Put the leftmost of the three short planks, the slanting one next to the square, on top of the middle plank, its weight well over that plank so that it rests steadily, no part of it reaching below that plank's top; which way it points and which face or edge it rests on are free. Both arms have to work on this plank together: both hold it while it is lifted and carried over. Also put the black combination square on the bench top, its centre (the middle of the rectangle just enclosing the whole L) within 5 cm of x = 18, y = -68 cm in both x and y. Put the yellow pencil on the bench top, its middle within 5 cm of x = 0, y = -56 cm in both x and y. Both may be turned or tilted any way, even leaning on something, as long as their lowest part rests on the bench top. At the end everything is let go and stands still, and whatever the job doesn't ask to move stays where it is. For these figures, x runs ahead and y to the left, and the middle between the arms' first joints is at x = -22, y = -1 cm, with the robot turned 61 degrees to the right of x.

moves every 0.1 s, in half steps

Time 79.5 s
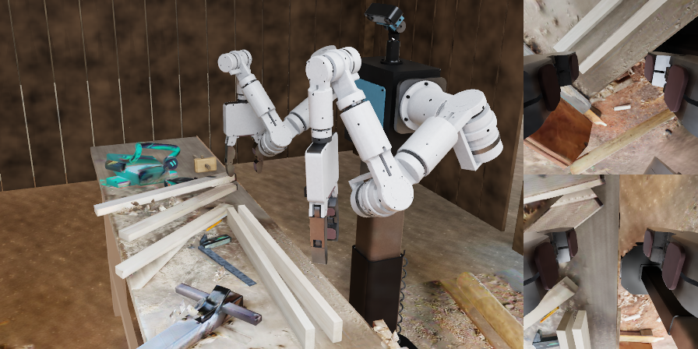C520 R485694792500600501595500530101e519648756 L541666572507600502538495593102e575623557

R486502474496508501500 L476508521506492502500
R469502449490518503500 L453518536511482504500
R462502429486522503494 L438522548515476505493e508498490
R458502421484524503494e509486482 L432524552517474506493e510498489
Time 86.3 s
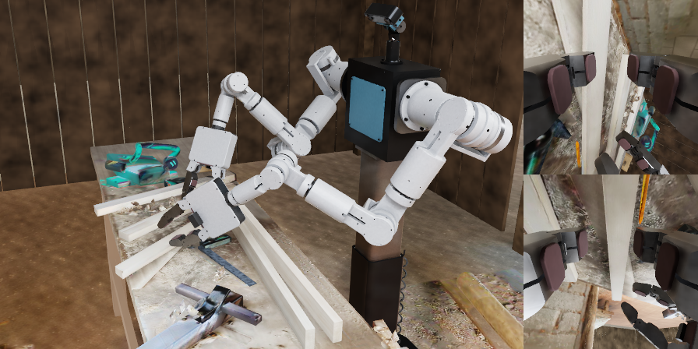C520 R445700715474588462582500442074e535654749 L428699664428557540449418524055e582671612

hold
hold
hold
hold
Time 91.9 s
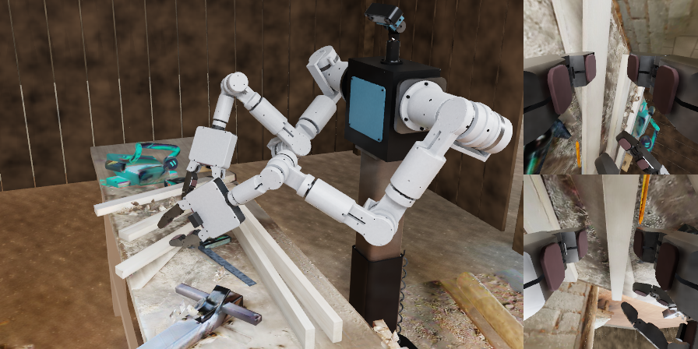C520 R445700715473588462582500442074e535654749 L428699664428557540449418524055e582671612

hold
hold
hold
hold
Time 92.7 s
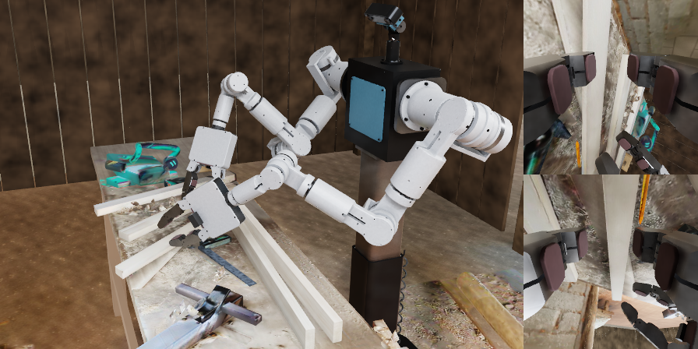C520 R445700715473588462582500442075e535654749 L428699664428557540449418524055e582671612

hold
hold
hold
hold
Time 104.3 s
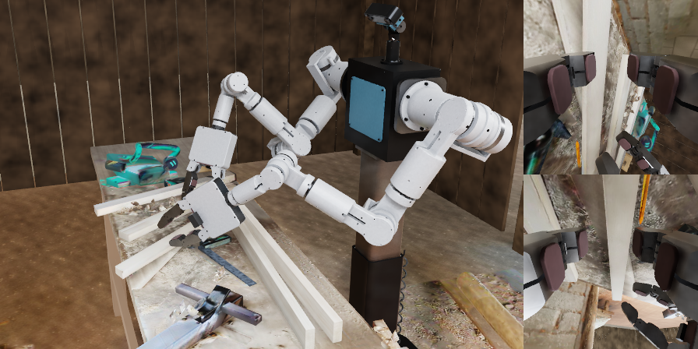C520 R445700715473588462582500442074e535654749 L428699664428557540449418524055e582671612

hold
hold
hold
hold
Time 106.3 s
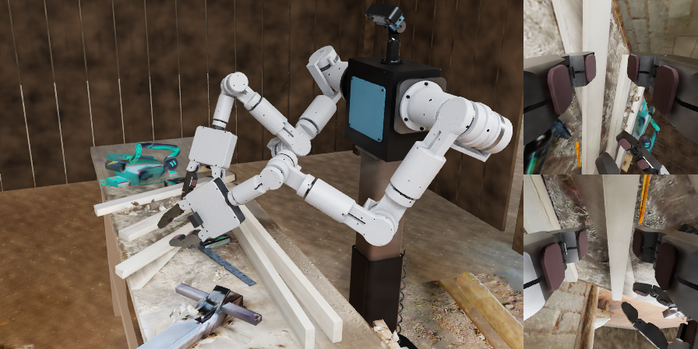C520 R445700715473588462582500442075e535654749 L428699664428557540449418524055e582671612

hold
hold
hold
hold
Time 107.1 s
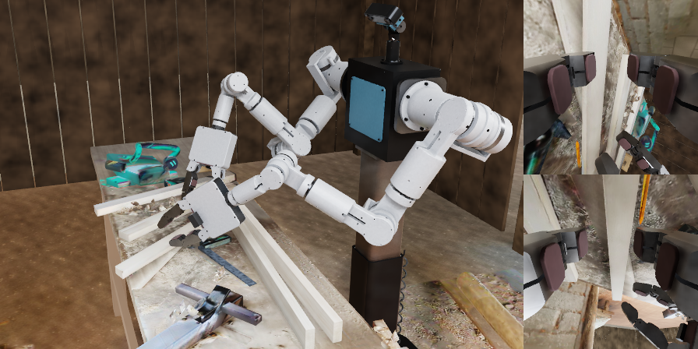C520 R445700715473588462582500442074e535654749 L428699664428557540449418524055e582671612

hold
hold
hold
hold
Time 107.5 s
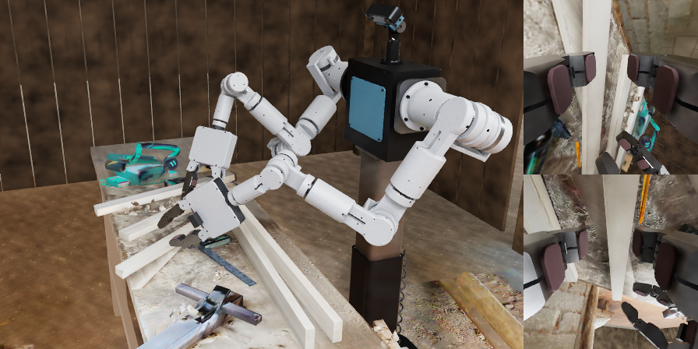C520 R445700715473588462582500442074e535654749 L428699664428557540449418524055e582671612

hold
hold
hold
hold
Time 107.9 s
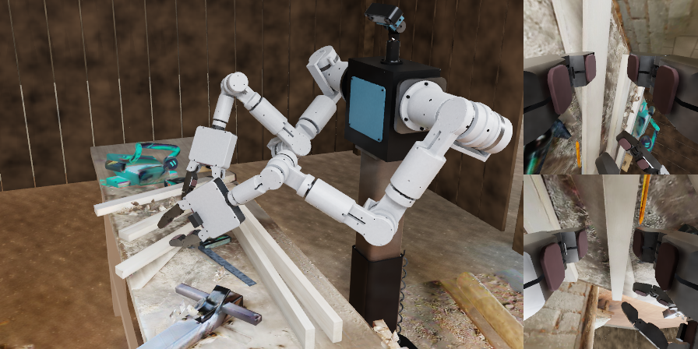C520 R445700715473588462582500442075e535654749 L428699664428557540449418524055e582671612

hold
hold
hold
hold
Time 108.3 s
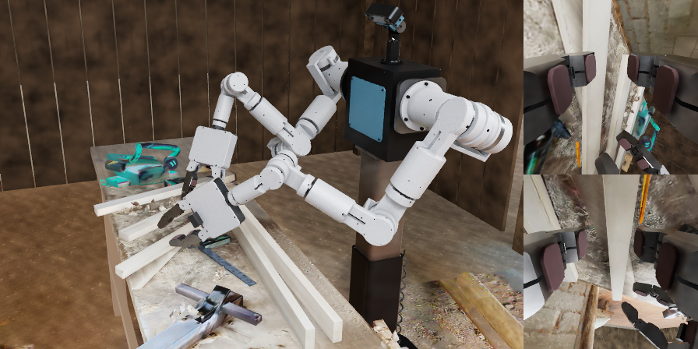C520 R445700715473588462582500442075e535654749 L428699664428557540449418524055e582671612

hold
hold
hold
hold
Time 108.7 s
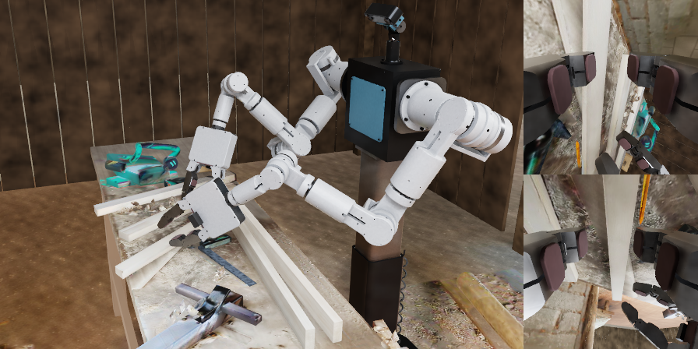C520 R445700715473588462582500442074e535654749 L428699664428557540449418524055e582671612

hold
hold
hold
hold
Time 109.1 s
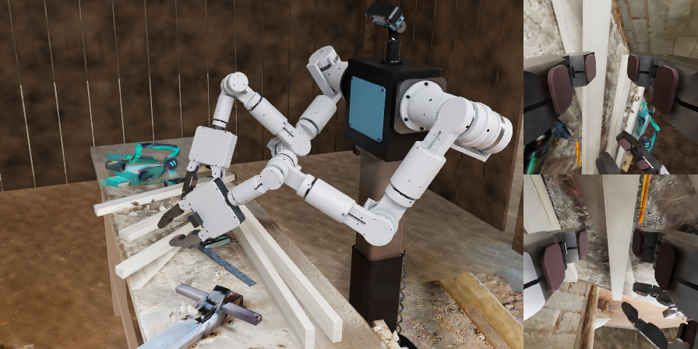C520 R445700715473588462582500442074e535654749 L428699664428557540449418524055e582671612

hold
hold
hold
hold
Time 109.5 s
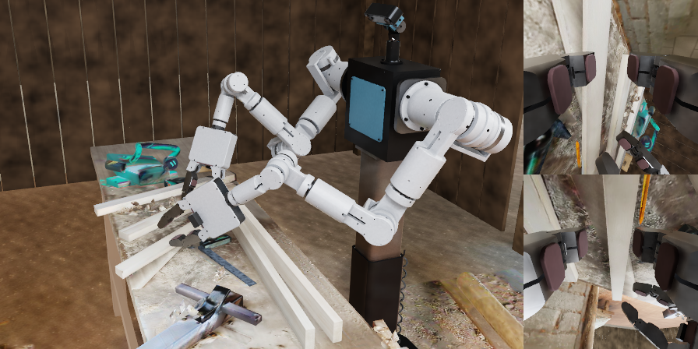C520 R445700715473588462582500442075e535654749 L428699664428557540449418524055e582671612

hold
hold
hold
hold
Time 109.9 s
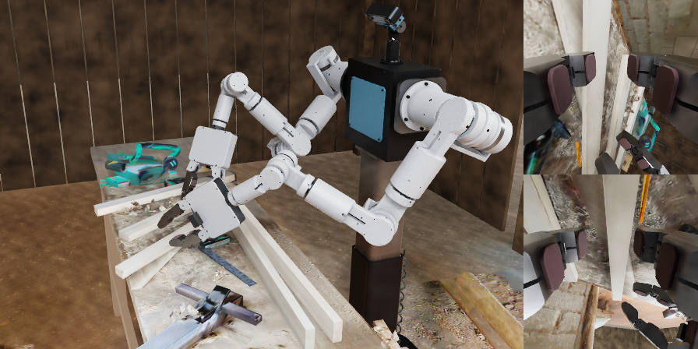C520 R445700715473588462582500442076e535654749 L428699664428557540449418524055e582671612

hold
hold
hold
hold
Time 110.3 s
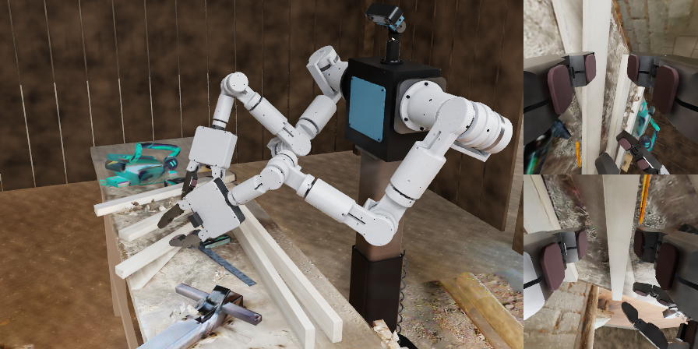C520 R445700715473588462582500442074e535654749 L428699664428557540449418524055e582671612

hold
hold
hold
hold
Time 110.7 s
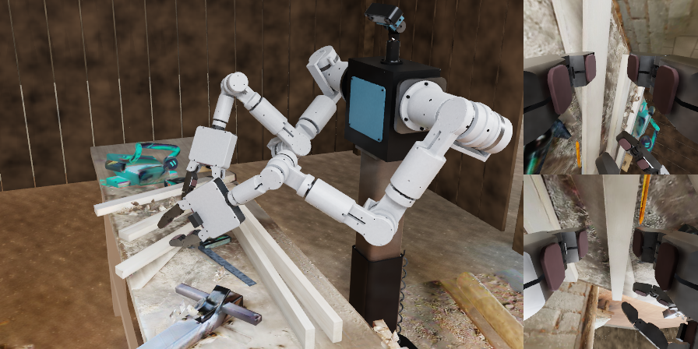C520 R445700715473588462582500442074e535654749 L428699664428557540449418524055e582671612

hold
hold
hold
hold
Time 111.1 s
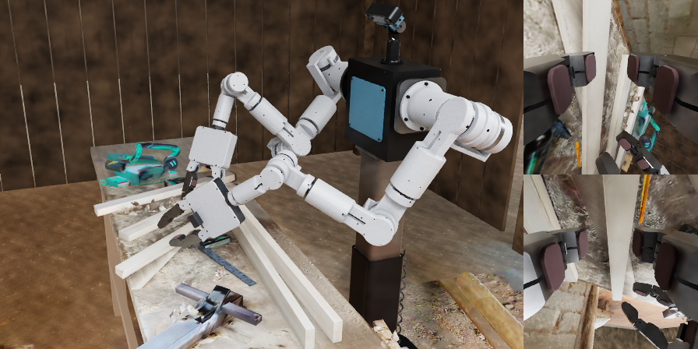C520 R445700715473588462582500442075e535654749 L428699664428557540449418524055e582671612

hold
hold
hold
hold
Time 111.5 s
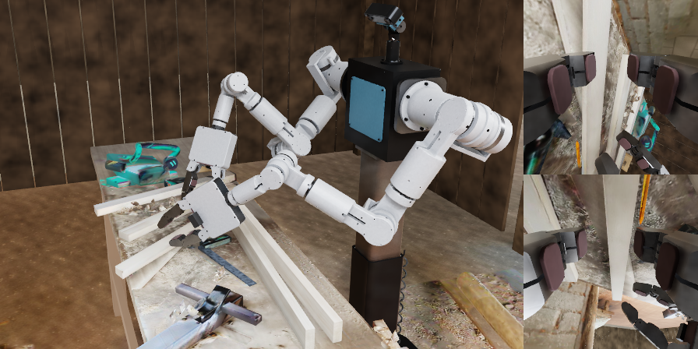C520 R445700715473588462582500442076e535654749 L428699664428557540449418524055e582671612

hold
hold
hold
hold
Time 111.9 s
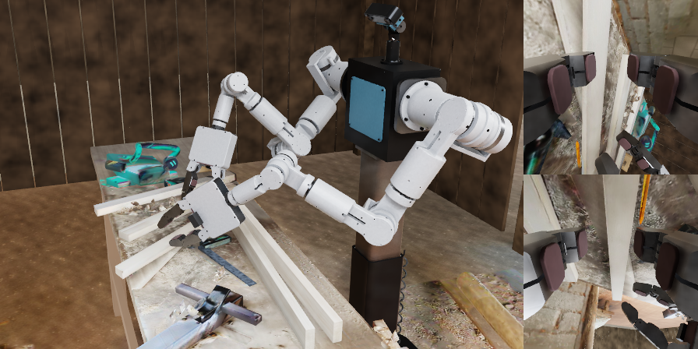C520 R445700715473588462582500442074e535654749 L428699664428557540449418524055e582671612

hold
hold
hold
hold
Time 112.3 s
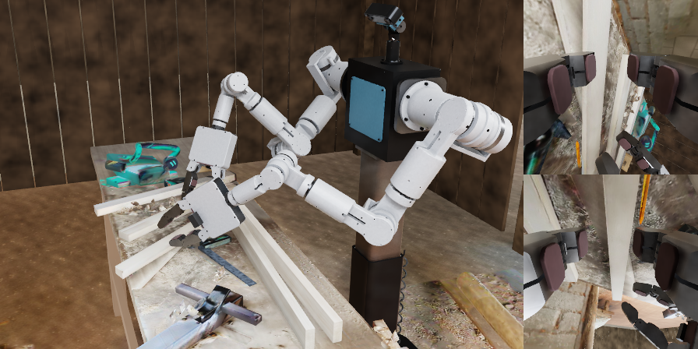C520 R445700715473588462582500442073e535654749 L428699664428557540449418524055e582671612

hold
hold
hold
hold
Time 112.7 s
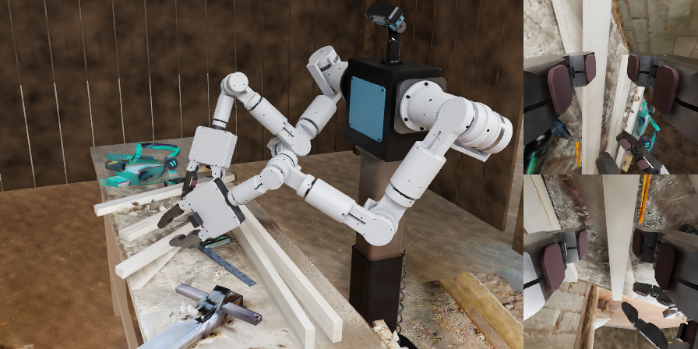C520 R445700715473588462582500442075e535654749 L428699664428557540449418524055e582671612

hold
hold
hold
hold
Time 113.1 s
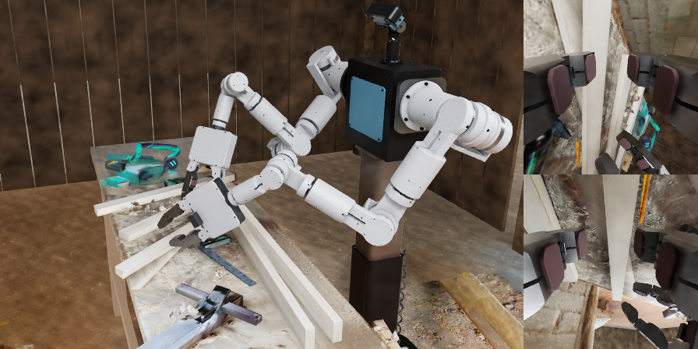C520 R445700715473588462582500442075e535654749 L428699664428557540449418524055e582671612

hold
hold
hold
hold
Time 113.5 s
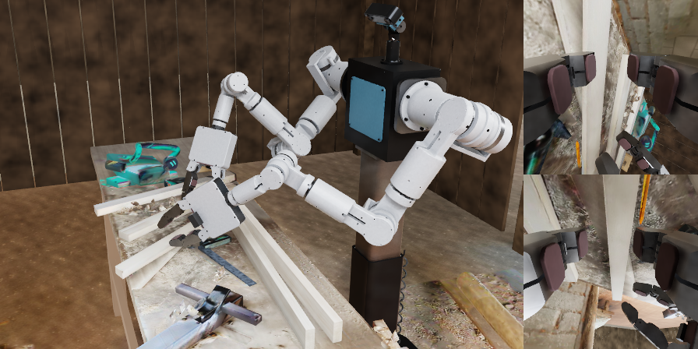C520 R445700715473588462582500442073e535654749 L428699664428557540449418524055e582671612

hold
R501514479503500497500 L503500499
R501530460506500496500
R500540460 L504500501501498498500e499496466
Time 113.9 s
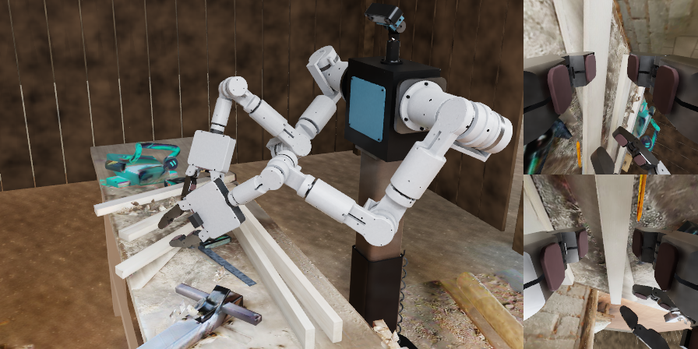C520 R444703710474590464581500442074e535654749 L429700664428557540448418523056e583671612

R494548464503498499500 L506498502e500496458
R494542476 L507502498
R495534485 L507498498
R494522492 L506498500502500501500
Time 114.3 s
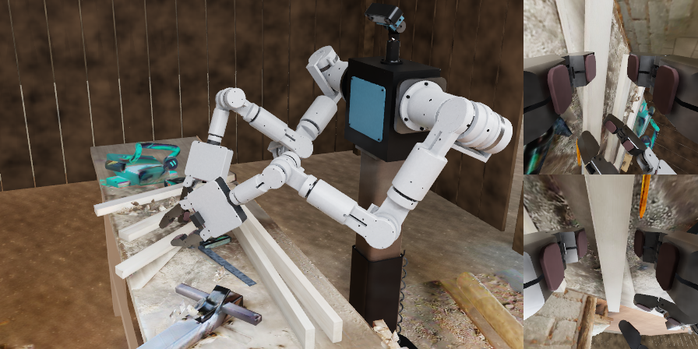C520 R443711705475590465582500443076e537656749 L429699664428557540448418523055e583671607

R498514495 L506498502e506500470
R499508497500502500475 L506502500e504498465
R503502499500502500477 L507504498500500500500
R503502499500500500478
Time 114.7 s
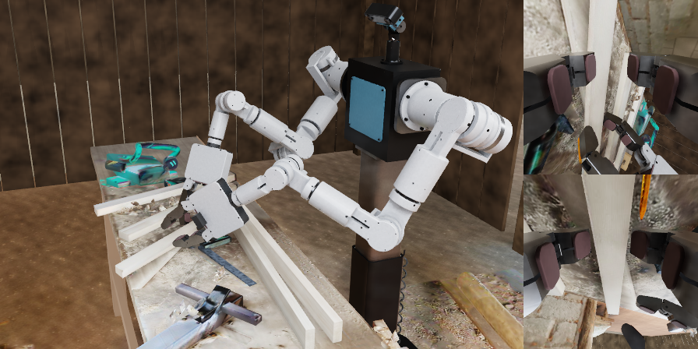C520 R443713705475590465581500442041e537657749 L431699664428557540448418523055e584671603

R501504496500500500477
R500508494500500500475 Le498496482
R498510495500500500486 Le499494478
R499512496498500499490
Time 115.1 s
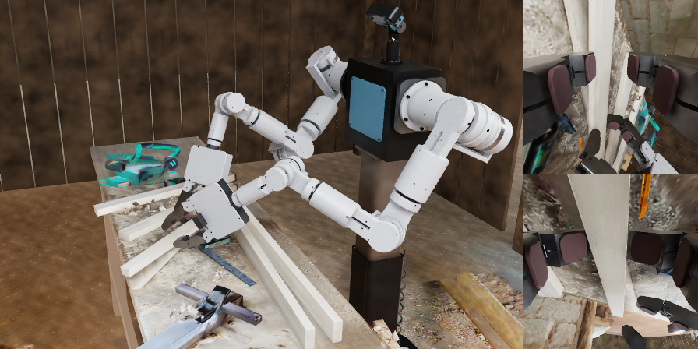C520 R442714704475591465581500442016e537657749 L431700664428557540448418522055e584671601

R499510496497500501490
R499494497499500496490
R501480498501500490490
R494472498498502482490
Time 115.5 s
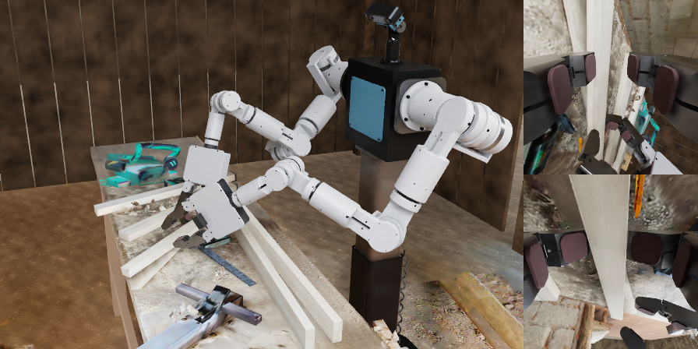C520 R444714703482592465581494442016e533652749 L431700664428557540448418523055e584671600

R492472499494502476490 Le498494482
R492476499489502473490 Le498494482
R489476500485502469490e419418512
R491484501484502469490
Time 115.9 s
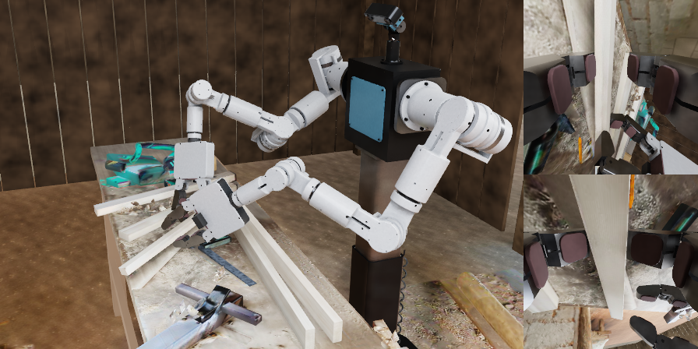C520 R442709703501591458577473442016e518638750 L431700664428557540448418522056e584670599

R490484499482504472490
R494492504488502481490
R495494502492502487490
R497498501498500495490
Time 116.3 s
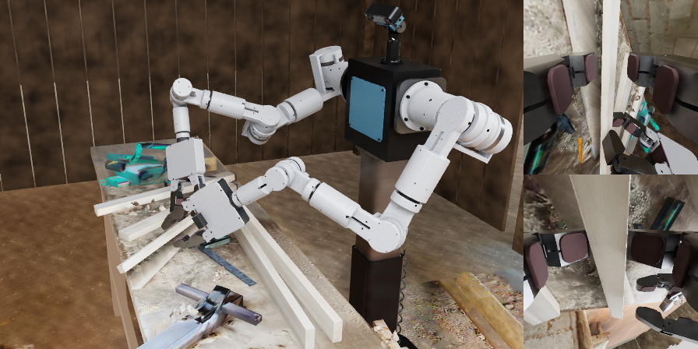C520 R442708703511586451571459443016e508631756 L431700664428557540448418522056e584670598

hold
hold
hold
R500500500 L484514509498498499500
R500502500 L467530520495498496500
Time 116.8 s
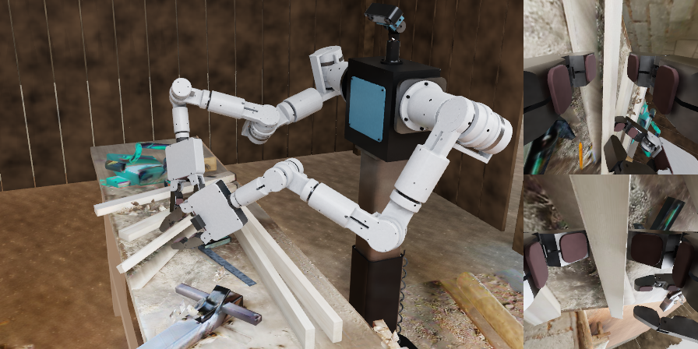C520 R441708704511586451571458444016e507630756 L429703664428558538447419523056e582669599

L465530521
R500502500503500499490 L467524520
L473524516e481482500
L479518512e482482491
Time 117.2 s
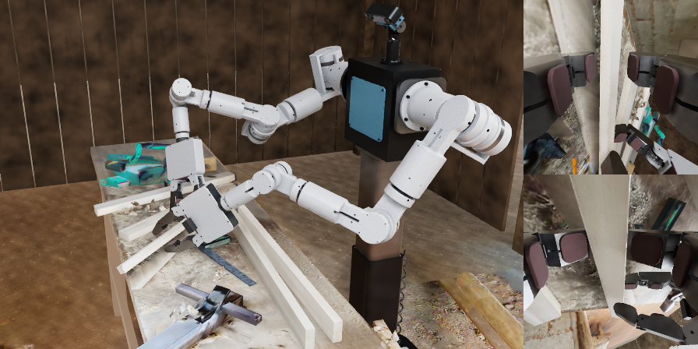C520 R441708704511587451572459443016e507630756 L422707670429558539446419524056e577666603

L485512505
L492506504
L494502504498502499475
L497502503498502499475
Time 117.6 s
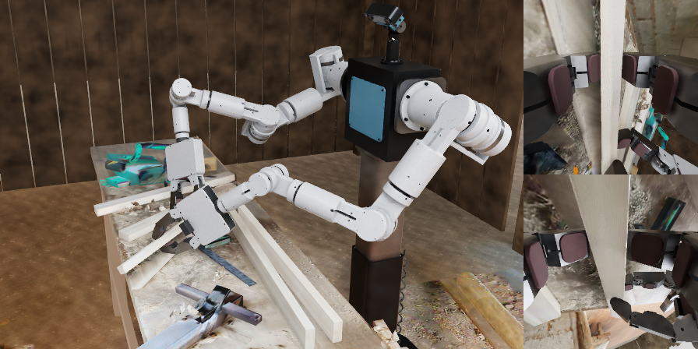C520 R441708703511587451572459444016e507630756 L420710669429559538446419525031e576664602

L496498501500498500496e495492483
L497498503500500500491e496490482
L497498501500500500505
L498496499
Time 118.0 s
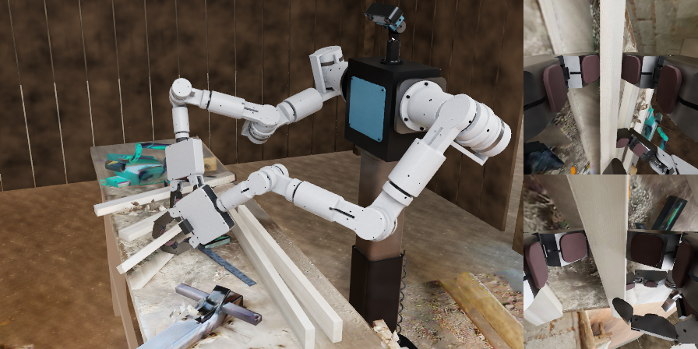C520 R441708704511587451571459443016e507630756 L420709670429559538446420525022e574662600

R500494500 L500490500
R500486500497500501490 L500482500499500502500
R498480499 L500474500497500503500e495490485
R498478499496500501490 L500472500495500502500e493488485
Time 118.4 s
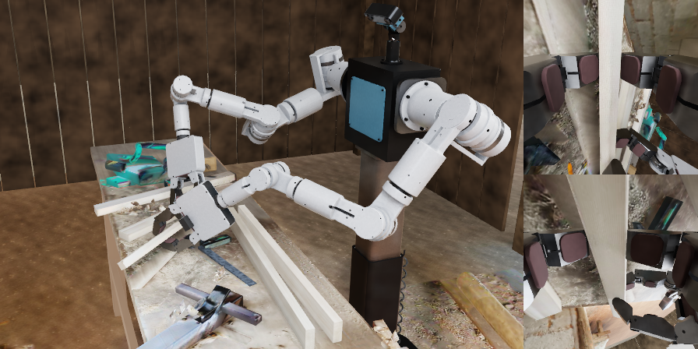C520 R441705704510586450572459444015e508630755 L420705670428559537447419526022e574661600

R500482500496500501490 L498472499
R500486500 L500478500497500501500
R500494500 L500490500
R499498497
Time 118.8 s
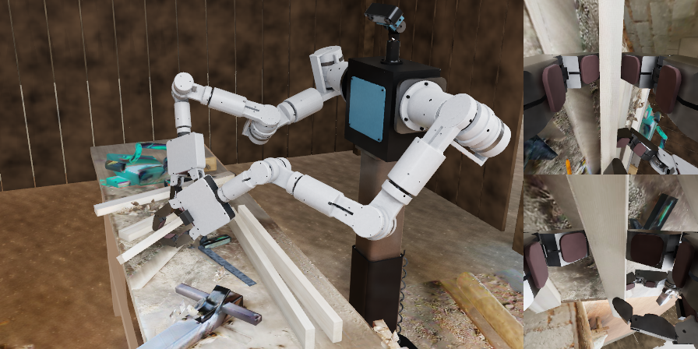C520 R441703704509585449572459444015e508630755 L420702670428559536448420528022e573660599

hold
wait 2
R498492506502500505490 L498490506502500505500
R499484510505500510490 L497480509507500511500
R497480520506502513490 L495480526508500513500
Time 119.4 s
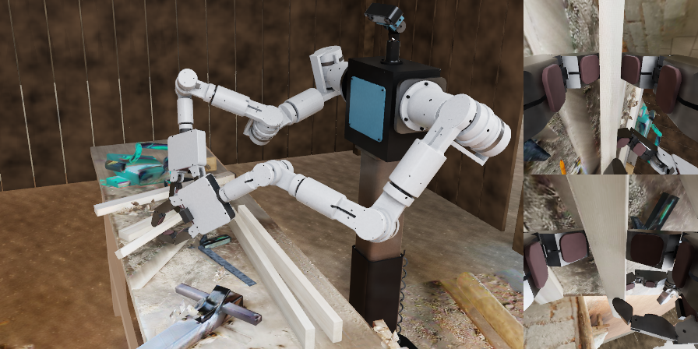C520 R440700705504587450574464443015e510631752 L419699671425554537453416526022e575662599

R493480531506502513490e527494471 L493482538506502513500
R490484547506504513490e523496476 L487484553506504513500
R490486552504506512490 L484490562505504510500
R487492567505506510490 L481492576505506510500
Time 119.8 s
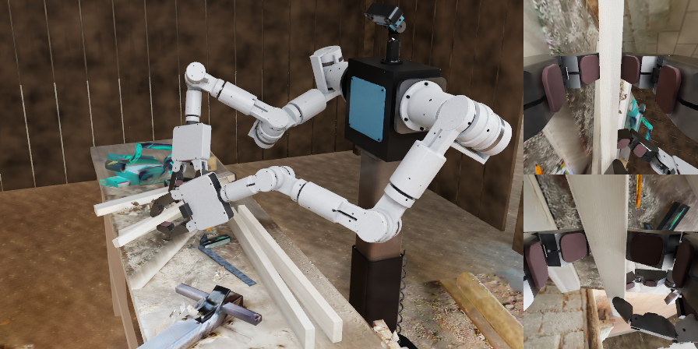C520 R438697716495589454575473439015e514632749 L416695683421545541461411524022e576665605

R485496573504506508490 L479492582504506508500
R483500579502504507490 L478496586502506505500
R482502581501504504490 L477496589501506504500
R484506581499506502490 L477502583497506501500e466466543
